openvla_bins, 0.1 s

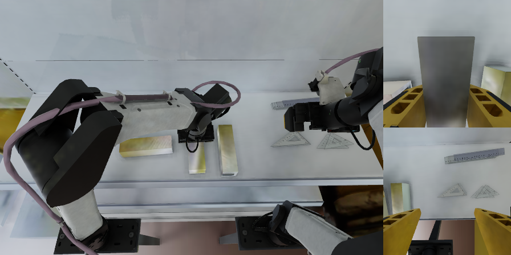R 308 -15 533, 0 12 99, 100 -1 0, 93. L 11 25 661, 0 22 97, 100 -6 1, 47. Camera 620, 1 -50 -87

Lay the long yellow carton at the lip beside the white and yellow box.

128 128 128 128 128 128 255 128 128 128 128 128 128 114
